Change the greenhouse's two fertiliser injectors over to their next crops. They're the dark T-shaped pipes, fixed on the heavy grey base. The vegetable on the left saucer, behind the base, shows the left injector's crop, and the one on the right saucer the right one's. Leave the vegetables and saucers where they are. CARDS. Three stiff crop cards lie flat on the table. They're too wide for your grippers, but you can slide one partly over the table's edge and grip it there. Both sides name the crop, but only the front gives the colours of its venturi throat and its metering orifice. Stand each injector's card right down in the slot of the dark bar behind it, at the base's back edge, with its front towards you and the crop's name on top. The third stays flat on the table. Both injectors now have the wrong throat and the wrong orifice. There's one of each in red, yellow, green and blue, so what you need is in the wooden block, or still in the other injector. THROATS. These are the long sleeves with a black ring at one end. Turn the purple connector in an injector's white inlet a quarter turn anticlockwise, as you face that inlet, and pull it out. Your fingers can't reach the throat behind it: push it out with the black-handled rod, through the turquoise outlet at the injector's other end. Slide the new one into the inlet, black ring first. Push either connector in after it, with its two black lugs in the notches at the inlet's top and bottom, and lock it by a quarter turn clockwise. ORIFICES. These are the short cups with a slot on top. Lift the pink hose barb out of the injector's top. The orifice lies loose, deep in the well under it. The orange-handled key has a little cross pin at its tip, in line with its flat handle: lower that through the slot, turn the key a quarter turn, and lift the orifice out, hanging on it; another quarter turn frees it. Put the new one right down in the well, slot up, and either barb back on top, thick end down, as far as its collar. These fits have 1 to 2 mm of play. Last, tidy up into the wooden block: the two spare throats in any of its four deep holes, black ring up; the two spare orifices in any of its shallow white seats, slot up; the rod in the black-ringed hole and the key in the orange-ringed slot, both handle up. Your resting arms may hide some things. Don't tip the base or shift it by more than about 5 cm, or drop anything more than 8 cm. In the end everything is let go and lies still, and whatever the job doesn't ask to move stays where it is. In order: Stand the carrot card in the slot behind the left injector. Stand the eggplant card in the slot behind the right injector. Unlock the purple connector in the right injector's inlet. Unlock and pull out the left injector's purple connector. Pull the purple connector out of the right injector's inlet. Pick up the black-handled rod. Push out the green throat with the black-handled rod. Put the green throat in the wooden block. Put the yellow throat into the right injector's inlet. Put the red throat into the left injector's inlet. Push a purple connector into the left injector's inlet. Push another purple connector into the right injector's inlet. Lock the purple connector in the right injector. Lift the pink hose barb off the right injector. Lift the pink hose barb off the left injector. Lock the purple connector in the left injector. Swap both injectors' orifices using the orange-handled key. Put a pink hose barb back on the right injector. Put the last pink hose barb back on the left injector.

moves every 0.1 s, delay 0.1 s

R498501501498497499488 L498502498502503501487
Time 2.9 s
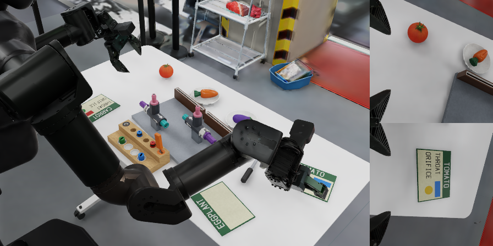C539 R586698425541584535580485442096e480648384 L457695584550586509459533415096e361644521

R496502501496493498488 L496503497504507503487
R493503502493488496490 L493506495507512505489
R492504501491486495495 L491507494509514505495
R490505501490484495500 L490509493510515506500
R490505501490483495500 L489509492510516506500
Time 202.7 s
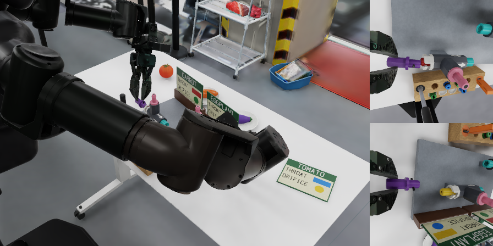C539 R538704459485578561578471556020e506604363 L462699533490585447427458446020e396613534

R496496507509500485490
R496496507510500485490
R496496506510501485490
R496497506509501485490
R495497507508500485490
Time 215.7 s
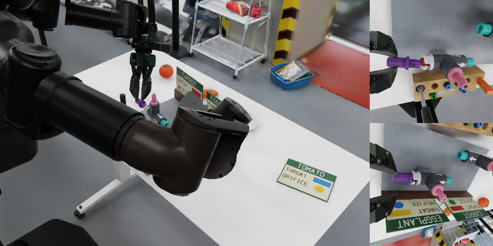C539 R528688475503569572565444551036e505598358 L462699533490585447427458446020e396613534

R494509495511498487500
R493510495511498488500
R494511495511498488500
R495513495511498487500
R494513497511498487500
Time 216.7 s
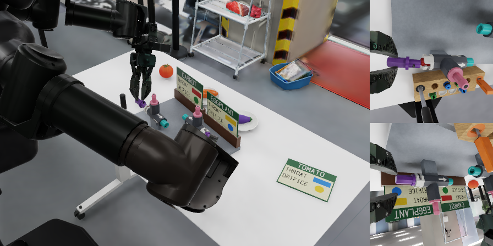C539 R526696472522524594524405519036e503610361 L462699533490585447427458446020e396613534

R499504501510499489500
R495510499506499493500
R494509499503498496500
R497505500505499495500
R497505500503499497500
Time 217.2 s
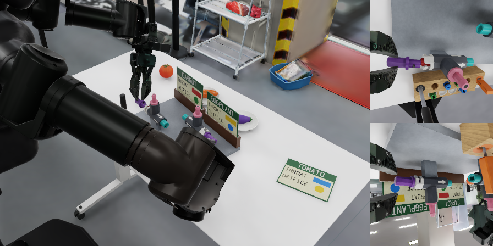C539 R526696472524509597511401507036e503615366 L462699533490585447427458446020e396613534

R495505501
hold
hold
hold
hold
hold
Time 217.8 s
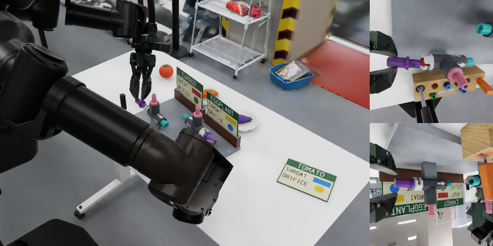C539 R526697473523508597509401506036e502617367 L462699533490585447427458446020e396613534

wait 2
R501501506
R503502512
R502501510
R503499510
R504500510
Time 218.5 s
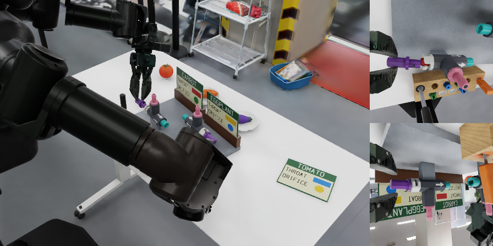C539 R526699476523508597509401506036e503619370 L462699533490585447427458446020e396613534

R504499511
R503499509
R503499508
R504499508
R504499508
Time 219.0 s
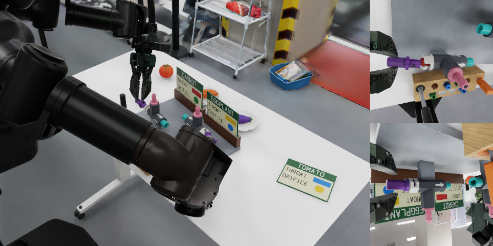C539 R526699480523508597509401506036e503620372 L462699533490585447427458446020e396613534

R503499507
R502499504
R502499502
R502498501501501500464
R502498501501501500464
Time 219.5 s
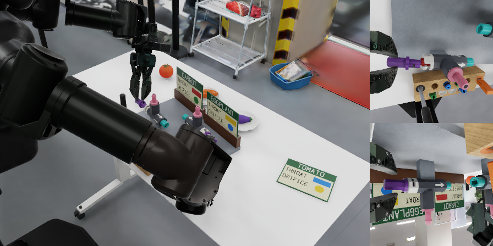C539 R527699481523507597509401505031e503620374 L462699533490585447427458446020e396613534

R501500501500500500474
R500500500500500500481
R500500500500500500481
R500500500500500500481
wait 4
R500500500498500503490
R500500500496500506490
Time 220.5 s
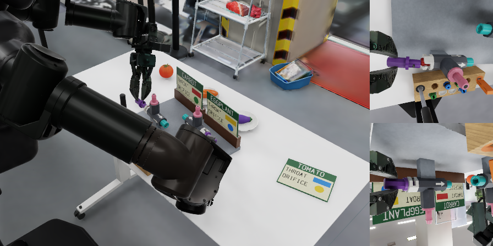C539 R527699482523508597510401505020e503620373 L462699533490585447427458446020e396613534

R500501500492500510490
R500501500490500513490
R500501500490500514490
R500501500490500514490
R500501500489500514490
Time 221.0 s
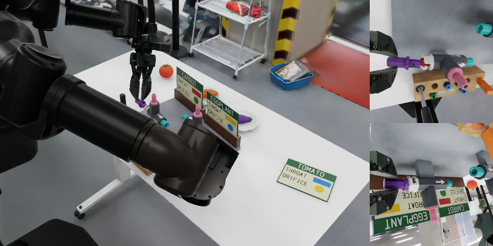C539 R527699482519526595530407520020e505613369 L462698533490585447427458446020e396613534

R500501500489500514490
R500501500489499514490
R499501500489499515490
R499501499489500514490
R499501499490500514490
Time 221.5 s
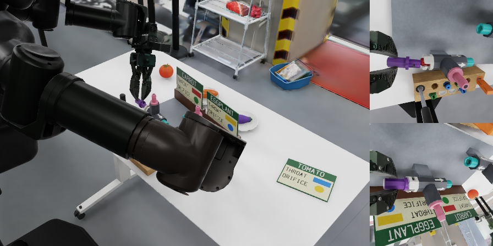C539 R527699481508549587553424537020e506607366 L462698533490585447427458446020e396613534

R500501499490500514490
R500501500489500514490
R500501500489500514490
R499501499490500514490
R499501499490500513490
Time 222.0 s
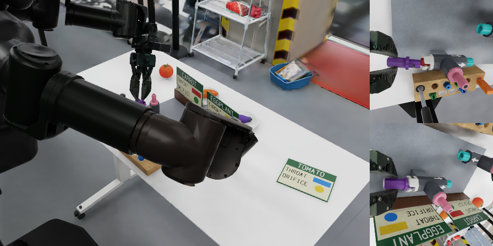C539 R526700481493565575571450550021e508604369 L462698533490585447427458446020e396613534

R499502499490499513490
R499502499493499510490
R500502500495500507490
R500502499497500503490
hold
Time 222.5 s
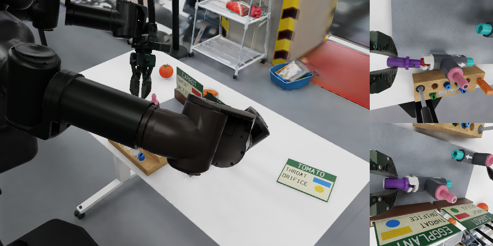C539 R526700481480572566578471556021e509603374 L462698533490585447427458446020e396613534

hold
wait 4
R500501499500500500516 L500499501501500499490
R499501499500500500516 L500499502502500499490
R499501500500500500513 L499499503
R500498501500500500506
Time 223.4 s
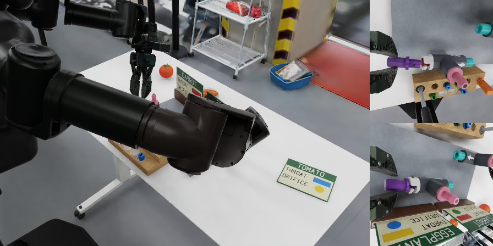C539 R526701480480573566578471556032e509603374 L463698533491585448426459446020e395612535

R501492496
R503487492
R506487490
R504491494
R503492495
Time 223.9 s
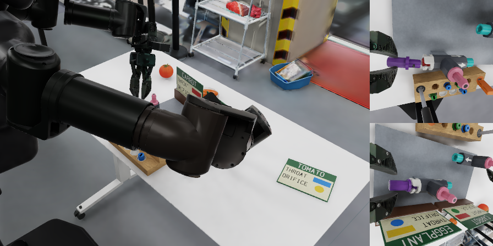C539 R527697477480573565578471556036e509601371 L463698533491585449426460445020e395612535

R502493495
R504493495
R503493496
R503492496 Le500494502
R502492496 Le501494502
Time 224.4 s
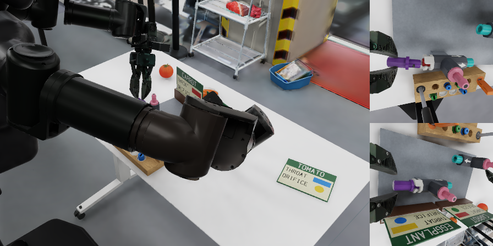C539 R528695475480573565578471556036e509600368 L463698533491585449427460445020e395612535

R502494498
R502496500
R501497500
R501498500
R501498500
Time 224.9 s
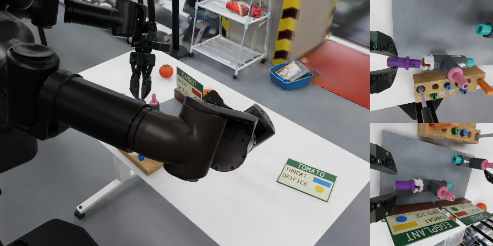C539 R528693474480573565578471556036e508599367 L463698533491585449426460445020e395611535

R501498501
hold
hold
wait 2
L501500498498499503490
L502500497497499505490
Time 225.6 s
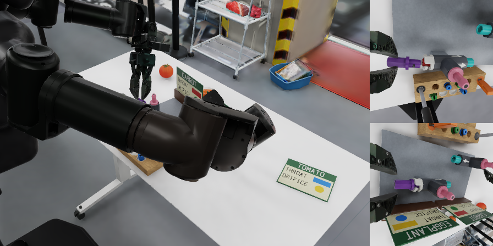C539 R528693474480573566578471556036e508599367 L462698533491585448427459445020e396611535

L505500494498500504490
L505500495498500503490
L504500495
L504501494
L502500495
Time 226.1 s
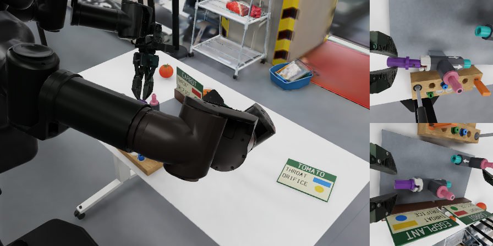C539 R528693474480573566578471556036e508599367 L464698532487583446430453446020e402612530

L502500495
L502500496
L502500496
L502499496
L502499496
L502499496
L502499497
L501499497
L500499498
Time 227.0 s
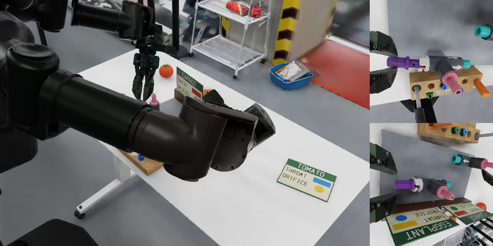C539 R528693474480573566578471556036e508599367 L464698531486583446430453446020e403612530

hold
hold
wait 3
L500500500502499499490
L500500499503499497490
L502500497502500497490
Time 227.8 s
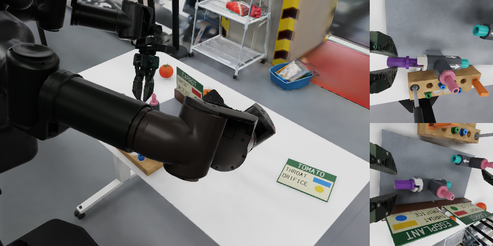C539 R528693474480573566578471556036e508599367 L465698530488584446430455445020e402611531

L504500495
L505500494
L506500493
L505501493
L506501491
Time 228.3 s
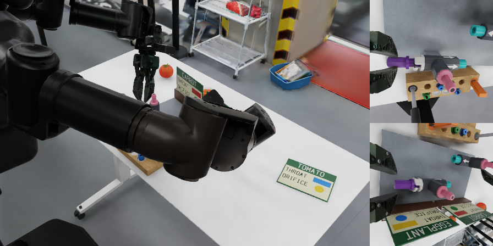C539 R528693474480573566578471556036e508599367 L466698529489584447429456444020e400611532

L505500492
L505500494
L504500494
L503501495
L503501496
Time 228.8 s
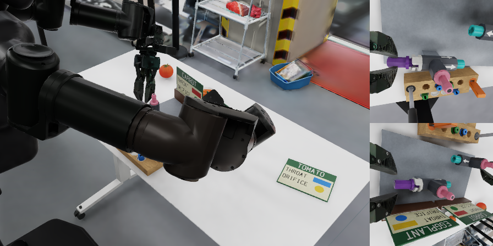C539 R528693474480573566578471556036e508599367 L466698528489584447430456444019e400611532

L503500496
L503500496
L503501496
L503501496
L503500496
L503500496
L503501496
L503501496
L502500497502501497490
L501500498503501496490
L501500497505501493490
L501501498506500491490
L501500498503500495490
L500500498
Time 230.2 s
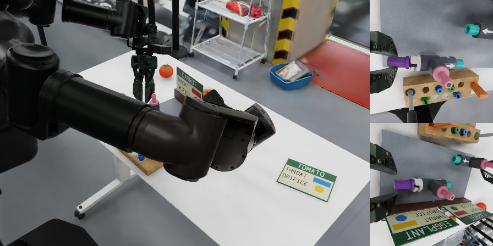C539 R528693474480573566578471556036e508599367 L467698528497589454425467442019e395610536

L501501498497500505490
L501501498493500509490
L501501498493500510490
L501501498493500510490
L501502498494500509490
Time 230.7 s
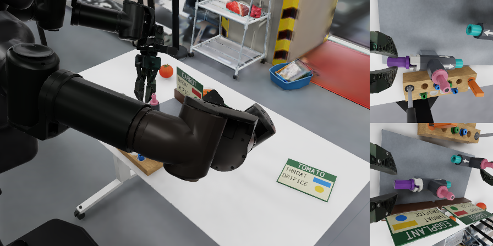C539 R528693474480573566578471556036e508599367 L467698527487583446430453446019e403611530

L501503498496499507490
L501503498501499500490
L501504498505499495490
L501503497506500492490e449492554
L500502496507501490490e453492544
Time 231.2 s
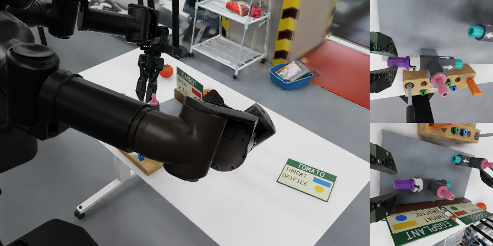C539 R528693474480573566578471556036e508599367 L467698528484581443433449446018e411612522

L500501496505501494490e475496521
L500502496
L500502496
L500502496
L500502496
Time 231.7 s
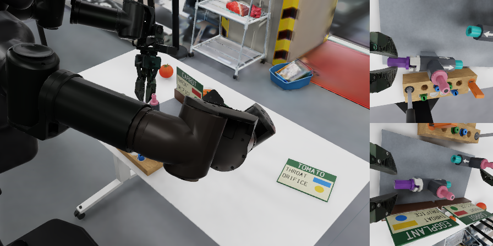C539 R528693474480573566578471556036e508599367 L467698528489585448429457444018e399610533

L500502496
L500502496
L500502496
L500502496
L500502496
L500502496
L500502496
L500502496
L500502496502501497490
L500502496504501493490
L500502496507501489490
L500503496509501486490
L500503496511501485490
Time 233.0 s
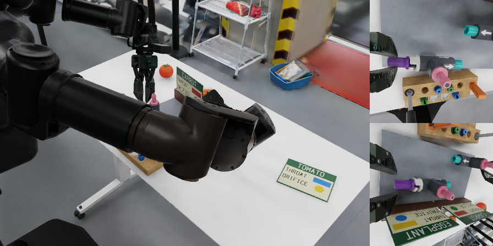C539 R528693474480573566578471556036e508599367 L467697528499589455425470441018e391609538

L500504497511500484490
L500504497512501484490
L500505497512501484490
L500505497512501484490
L500506498512500484485
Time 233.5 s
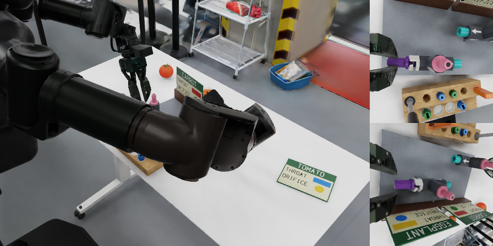C539 R528693474480573566578471556036e508599367 L467697527524593473421503439015e372610544

L501506498512500484487
L502507499512500484487
L502508500512500484488e473515495
L502508500512500484490e476516493
L503508500512499484490
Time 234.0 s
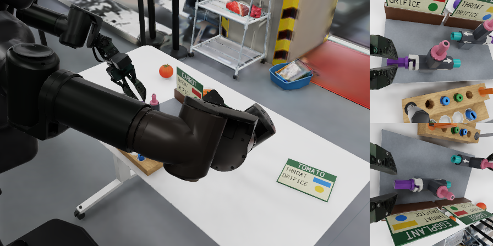C539 R528693474480573566578471556036e508599367 L466696527552585493427540444007e355613543

L504509501512499485493
L504510502512499485500
L504510503512499485500
L504511503512500485500
L504511503512500485500
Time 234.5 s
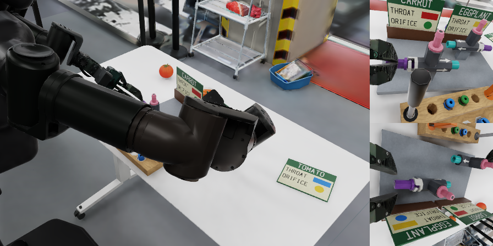C539 R528693474480573566578471556036e508599367 L467695526573568508442567454000e345617540

L504511503511499486500
L504510504511499486500
L505510505512499486500
L505511505512499486500
L505511505512499486500
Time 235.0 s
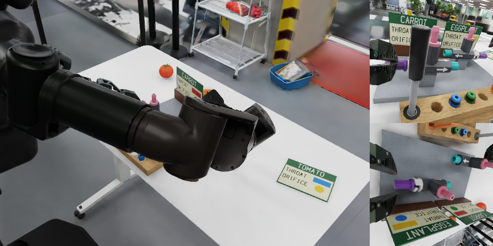C539 R528693474480573566578471556036e508599367 L466695526589542519465589470000e341623536

L506510506512499487500
L506510506511499487500
L507510507511499487500e509525484
L507510507509499491500e509521486
L507509508506499494500
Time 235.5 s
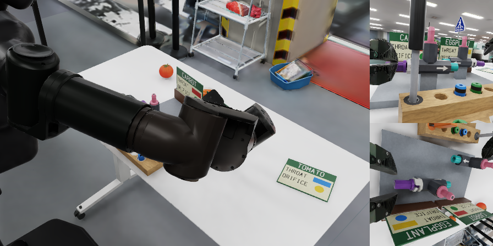C539 R528693474480573566578471556036e508599367 L466695525596513525490599489000e342632530

L507508508503499498500
L507507509
L507506509
L507505509
L506504509
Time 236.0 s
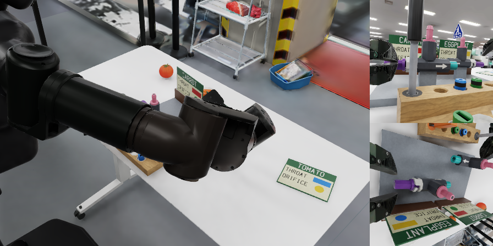C539 R528693474480573566578471556036e508599367 L466696525597508525494600492000e343635528

L506504509
L506504510
L506504510
L506503510
L506503510
L506503510
L506503510
L506503510
R499499501500497498500 L500501504501499500532
R498497502500495495500 L495499499500500500532
R497495504500492491500 L486496497502501503527
R496493504499489488500 L478489495505502503512
R496492504499488487500 L483484497509503508500
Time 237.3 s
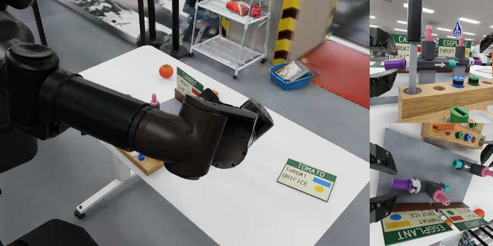C539 R527691475481575563569464563036e509598367 L463696523597510524491599493029e341633529

R496492505499487487500 L493480500512504511500
R496493505499487486500 L499472502513505510500
R495492506500487486500 L499474502513505511500
R494491506499487487500 L499474503513505511500
R494492506499488487500 L500473503513506511500
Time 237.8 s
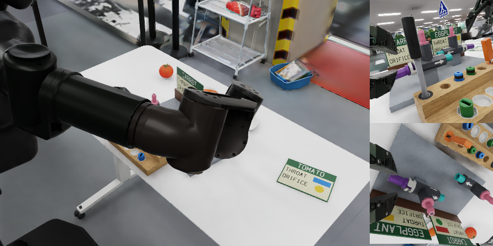C539 R525687477487581557538450578036e509595368 L460687522593530518467593517031e336622535

R494491506500488487500 L501473503513505511500
R494492505499487487500 L502474502513505510500
R495492505499487487500 L503475500513506510500
R494492506499487486500 L503476500513506511500
R494493505499487486500 L505477499512505510500e500488504
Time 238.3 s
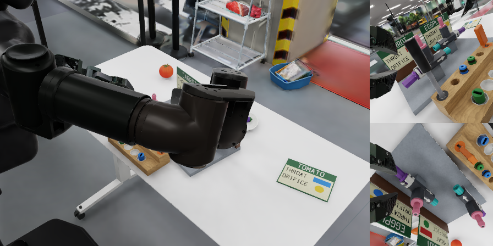C539 R523683480494584555509446584036e510592368 L460679522586547518450577538031e335613539

R494492506499487487500 L506479498512505510500e503492504
R494492506499487487500 L509480497513506510500
R494492506499487487500 L512481495513506510500
R493493505499487487500 L515484491512506509500
R494493505499487487500 L517487488512506509500
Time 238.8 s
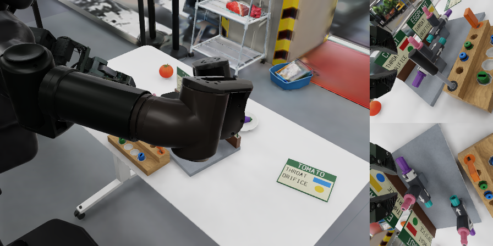C539 R521679483504585553473450582036e510590370 L463673519573564523438550560031e343609542

R494494505499487487500 L518491487512506510500
R494494506499487486500 L519492487512507510500
R493494505499487487500e502491506 L519494487512507510500
R493494505499487487500e502491507 L519496487512506511500
R495493506499487486500 L519499487512506511500
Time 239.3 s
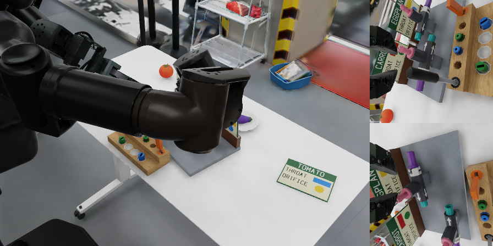C539 R519675486513583554443462573036e511587372 L469673513559574532436519575031e363608545

R494495505499488487500 L518500488511506509500
R496498503499492493500 L511499493506503504500
R496498503499492492500 L508500495504502503500
R497496505499489488500 L506503496504502505500
R492498505498487487500 L506501495502502502500e510502497
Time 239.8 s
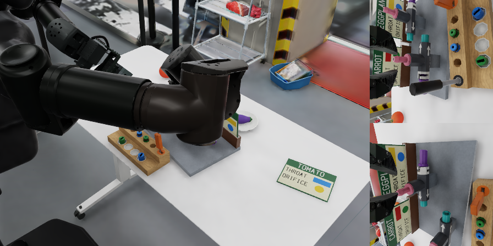C539 R517673488519581555426474563036e512585374 L474674509552577538439502580031e378607543

R494499505499487487500 L503499499e501503499
R495500503499492493500
R496503502499494494500
R497505503499492491500
R495506502499492492500
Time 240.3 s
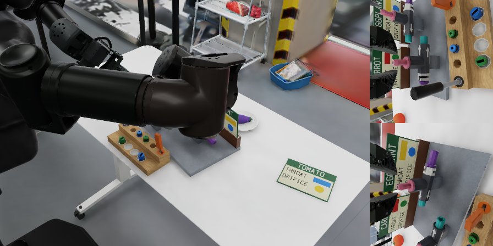C539 R515672491524578558413490549036e512584377 L475674508551577538440500580031e381607542

R495506501499494494500
R496506501499494495500
R497505500499496497500
R498503499
R498502499
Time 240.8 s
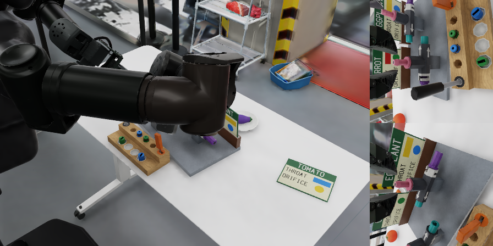C539 R514674492526576560409499541036e512585378 L475674509552577538440501580031e381607543

R498502499
R499502499
R499502499
hold
hold
hold
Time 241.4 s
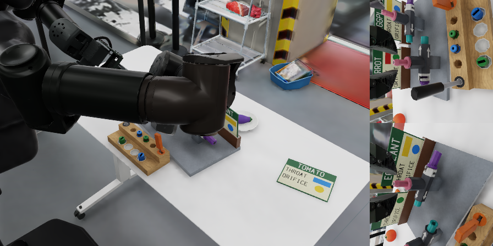C539 R514674491526576559409499540036e512585379 L475674509552577538440501580031e381607543

hold
R502506503 L503505503
R503511507 L506510506501501500500
R503508505 L504508505
R502506505 L503508502
R503507506 L505508502
R503507506 L504509502
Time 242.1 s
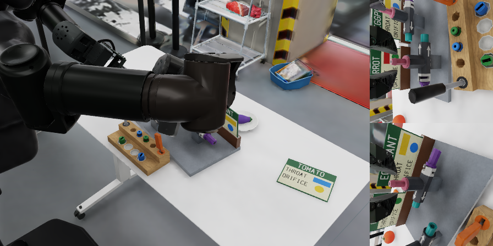C539 R515678494526576559408499540036e513586382 L478678511552576538441500581031e381608542

R502506504 L504507502
R503505504 L504507502
R502506504 L504506502
R503506505 L503506501
R502505504 L502505501
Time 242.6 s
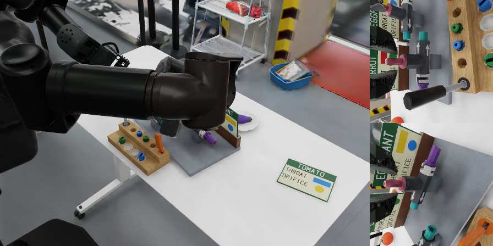C539 R516681496526576559408499540036e513587385 L480680512552576538441500581031e382609542

R501502502 L501504500
L501502499
R501499500500501500464 L500501498500500500468
R501499500500501500464 L500501499500500500468
R500499501500500500475 L500501499500500500478
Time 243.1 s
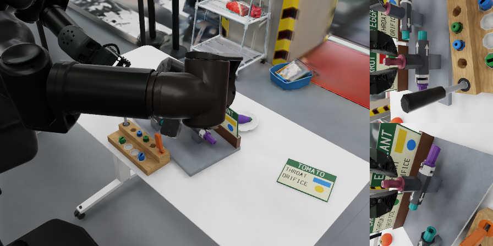C539 R516682496526577559409500541021e513588386 L480681513552576538441500580019e382609541

R500499501500500500485 L500501499500500500485
R500500501500500500485 L500501499500500500485
R501500500500501500485 L500501500500500500485
hold
hold
hold
